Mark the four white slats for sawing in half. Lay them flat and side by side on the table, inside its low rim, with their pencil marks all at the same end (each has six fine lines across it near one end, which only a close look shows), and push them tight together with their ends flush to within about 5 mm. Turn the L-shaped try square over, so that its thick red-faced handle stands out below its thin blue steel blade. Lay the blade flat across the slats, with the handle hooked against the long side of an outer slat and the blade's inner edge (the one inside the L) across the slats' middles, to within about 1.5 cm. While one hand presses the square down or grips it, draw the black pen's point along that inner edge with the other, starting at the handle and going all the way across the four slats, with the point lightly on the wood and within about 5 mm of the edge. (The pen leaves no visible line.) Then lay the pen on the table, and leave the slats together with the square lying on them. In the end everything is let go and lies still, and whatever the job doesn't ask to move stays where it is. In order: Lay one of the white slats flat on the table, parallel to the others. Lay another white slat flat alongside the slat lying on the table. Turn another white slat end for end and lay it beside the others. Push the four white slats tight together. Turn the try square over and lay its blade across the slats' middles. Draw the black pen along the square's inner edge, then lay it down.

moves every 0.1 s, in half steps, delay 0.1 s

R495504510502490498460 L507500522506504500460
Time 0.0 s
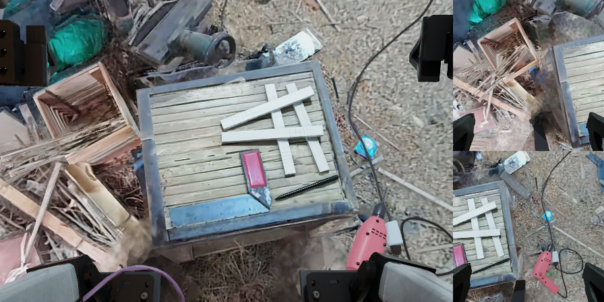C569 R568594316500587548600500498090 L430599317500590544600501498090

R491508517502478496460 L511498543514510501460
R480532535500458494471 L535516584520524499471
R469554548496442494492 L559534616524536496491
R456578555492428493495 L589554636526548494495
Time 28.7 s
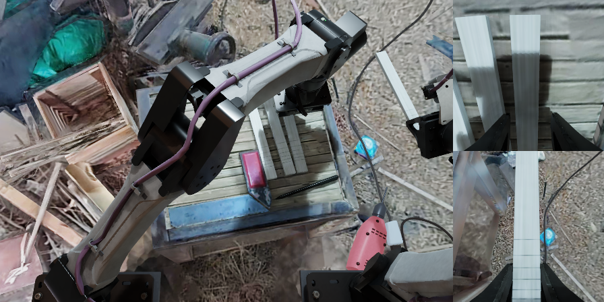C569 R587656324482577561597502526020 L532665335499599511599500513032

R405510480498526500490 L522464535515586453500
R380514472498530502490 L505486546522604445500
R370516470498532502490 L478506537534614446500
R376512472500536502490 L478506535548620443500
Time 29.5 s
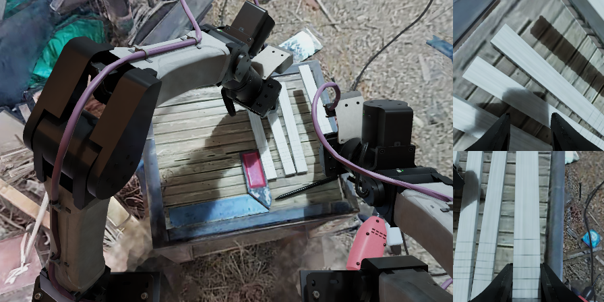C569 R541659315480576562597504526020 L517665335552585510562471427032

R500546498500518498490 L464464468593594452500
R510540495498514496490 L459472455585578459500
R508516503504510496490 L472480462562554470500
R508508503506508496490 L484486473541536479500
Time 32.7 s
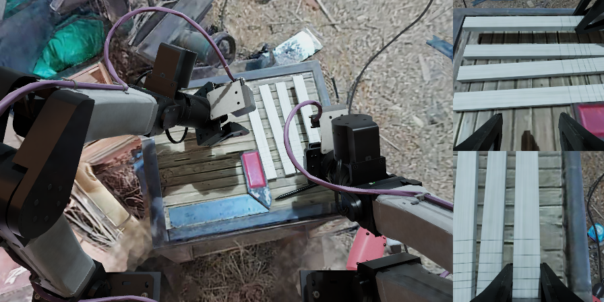C569 R542666314487577562598502518020 L507661326576563514517502401059

R495506516510500503490 L507536512
R495512510506500500490 L505546508
R498514504504500500490 L504548502502500500500
R495504508 L502534500502500500500
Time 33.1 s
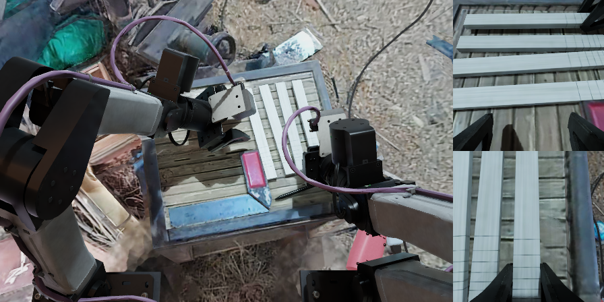C569 R542670314487578562598502518020 L507668327576563514517501401060

R495498508504500502490 L502522500
R496498506 L506512502
R496496504 L508508505502498500500
R496496504 L514508505
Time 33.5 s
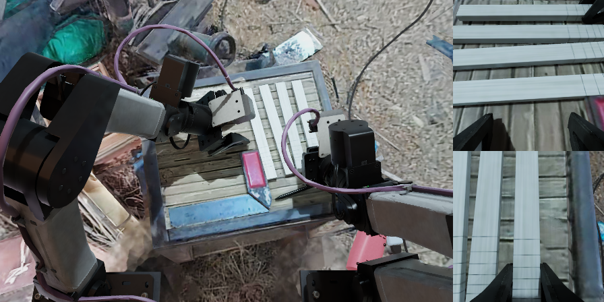C569 R542670314487577562598502518020 L507670327576563514517502401060

R496498504 L518506505
R496498504 L523504510
R496496504 L527502512
R496496504 L525502514
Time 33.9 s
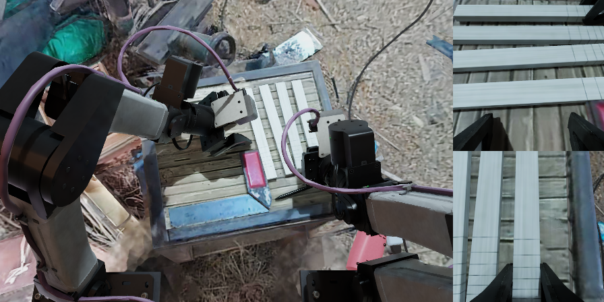C569 R541670314487577562598503518020 L509671327576563514517501401060

R498498504 L523502516
R500498504 L517502513502498500500
R500498504 L515502513
R500498504 L511502509
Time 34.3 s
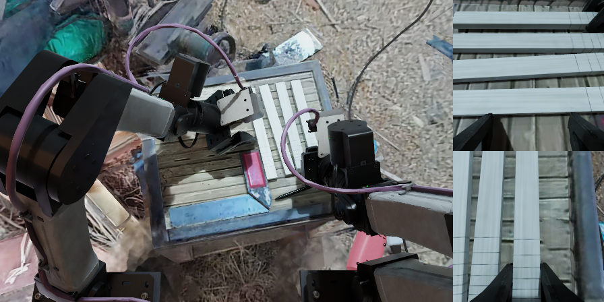C569 R541670314487577562598503518020 L511671328576563514517501401060

L509502509
R500498504 L507502508
L507502508
L507502508
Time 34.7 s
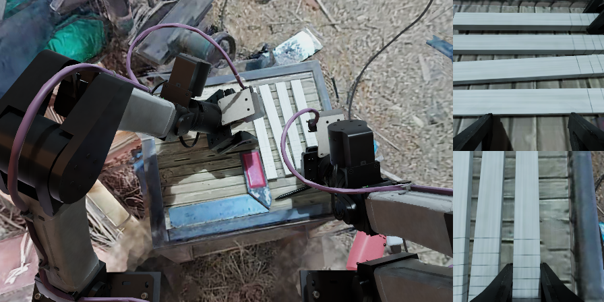C569 R541670314487577563598503518020 L511671328576563514517501401060

L504502504
hold
hold
hold
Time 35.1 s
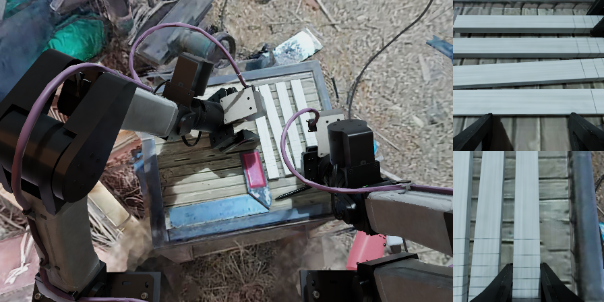C569 R541670315487577563598503518020 L512671329576563515518502402060

R500498500500500500514
R500498500500500500510
R502500494498500500509
R503502490496500498500
R503498484492500497500
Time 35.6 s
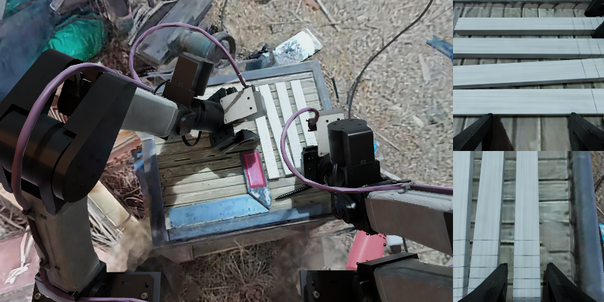C569 R541670314487577562598503518031 L512671329576563515518502402060

R505494482490500497500
R503482486488496497500
R503476492486494497500
R509480517476496494500
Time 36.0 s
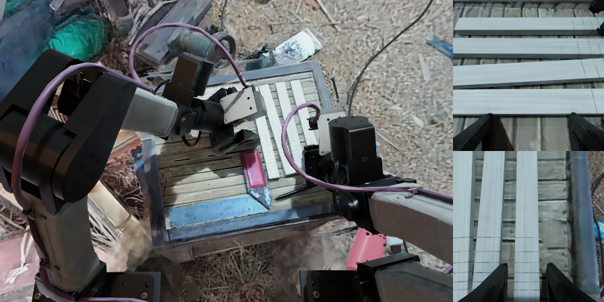C569 R541667315487578561598503518031 L512671329576563515518502402060

R514490535466494492500
R522500560462498492500
R522506568462498494500
R517510547470498494500
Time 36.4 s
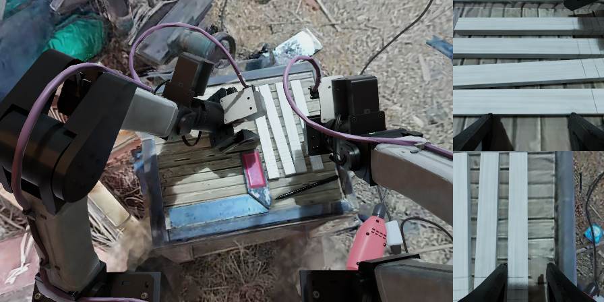C569 R543662331490586550599502516031 L512671329576563515518502402060

R512510527480496497500
R508512495484496497500
R507514484488496497500
R505512482490496499500
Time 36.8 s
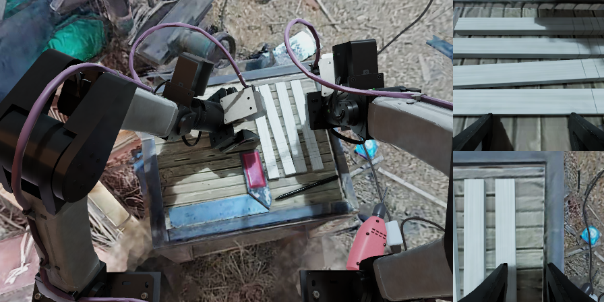C569 R544662334490588546599502516031 L512671329576563515518502402060

R505510486492496499500
R503510488494496500500
R505508490494496500500
R503508492
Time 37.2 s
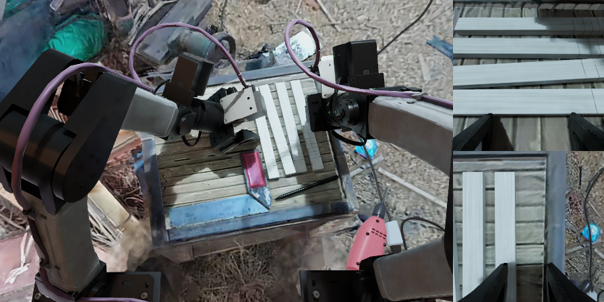C569 R544663333490589545599503517031 L512671329576563515518502402060

R502506494
hold
hold
hold
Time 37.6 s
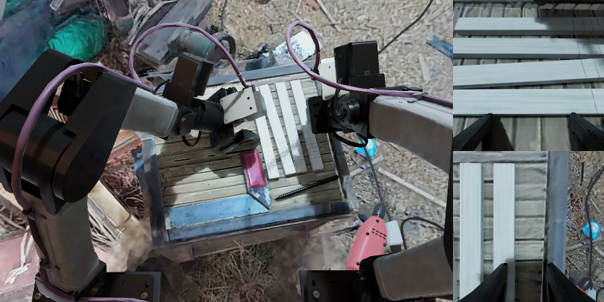C569 R544664332490590543598503518031 L512671329576563515518502402060

hold
R500498504502502500470
R500498504502502500470
R499502508504502500488
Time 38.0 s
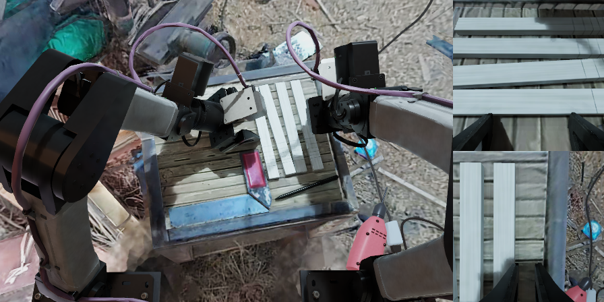C569 R544664332490590543598503518000 L512671329576563515518502402060

R499506512506502500500
R499518512
R499528510
R500534500502502500500
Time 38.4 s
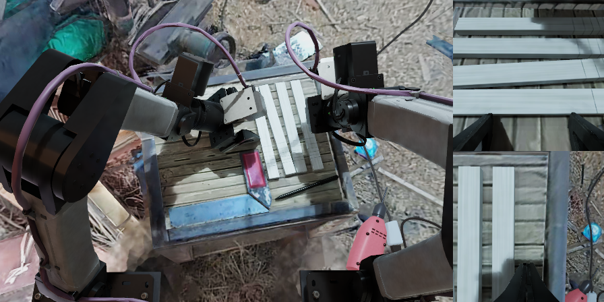C569 R544666334489589545598503518000 L512671329576563515518502402060

R501538490498502500500
R501528486
R501520488
R493512490500504500500
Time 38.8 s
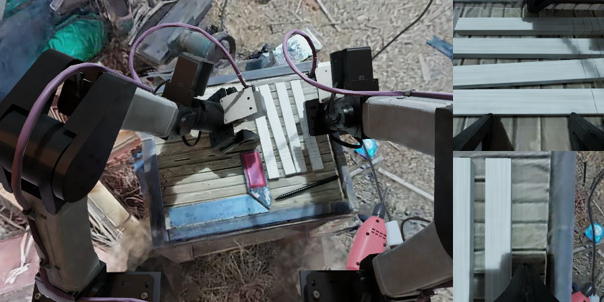C569 R544669334489589544598503518000 L512671329576563515518502402060

R487510487
R479510485
R471512482
R469510482
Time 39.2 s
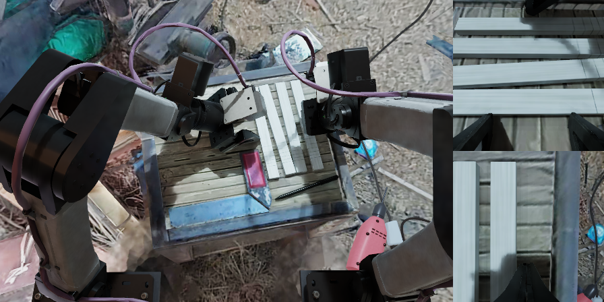C569 R541669334488589544598504518000 L512671329576563515518502402060

R473510482
R479510483498506498500 L500500500
R483510483498506498500 L502500500
R485510483
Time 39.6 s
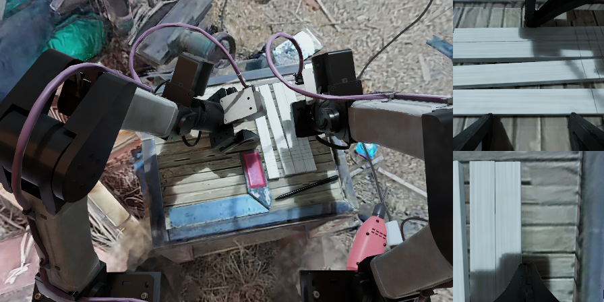C569 R537669333488589544598504518000 L512671329576563515518502402060

R485510485 L504500500
R487510485498502498500 L504500500
R489510485 L504498500
R499510486496500498500 L502498498500502500500
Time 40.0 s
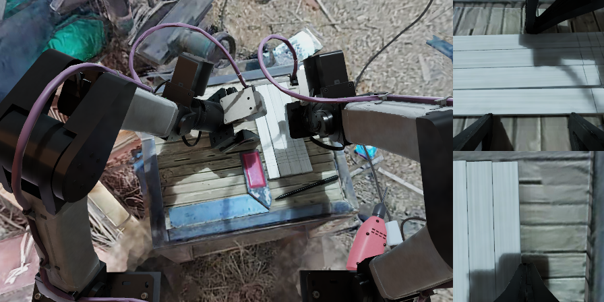C569 R535669332488589544598504518000 L512671329576563515518502402060

R505510486496498498500 L500498496
R519506481492500497500 L488496493498504502500
R532502476490500495500 L479494489496504502500
R530482476492504495500 L460484475492506505500
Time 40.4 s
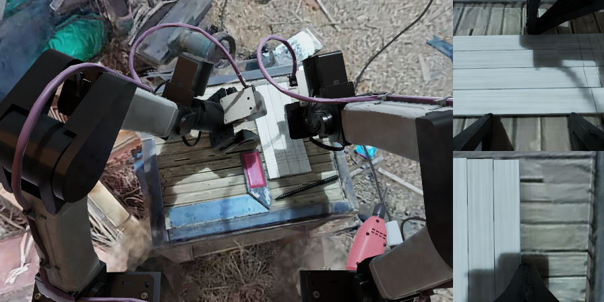C569 R536669331489590542598503518000 L512671329576563515517502401060

R523458481496506498500 L440474464488508507500
R494450468498506498500 L418444459485506509500
R475456450498508498500 L410414460490506505500
R451478417492508497500 L419384479500506500500
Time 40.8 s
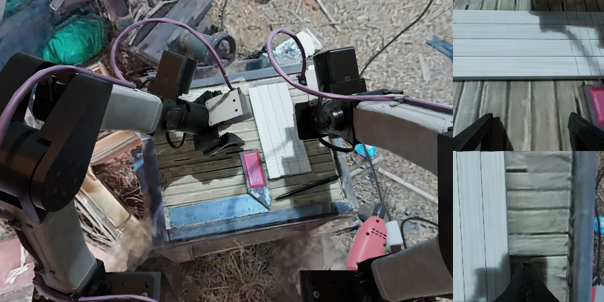C569 R537663328490590542599503516000 L500668325572569510518496402060

R433496385486506497500 L430370493508506495500
R431510365482508495500 L456394503510506493500
R437512364482512495500 L475414510513506491500
R440508378486508493500 L496440506511506491500
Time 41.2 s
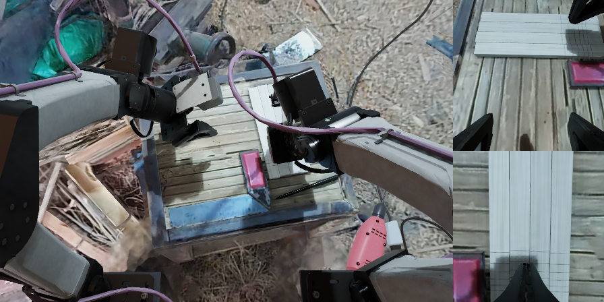C569 R522662311487593535598505522000 L490655325571570513519499402060

R445506390490506493500 L504452504509506491500
R465504420494504494500 L507452508511506491500
R485504447498506494500 L509450513513506489500
R506502476502508494500 L509450515513504489500
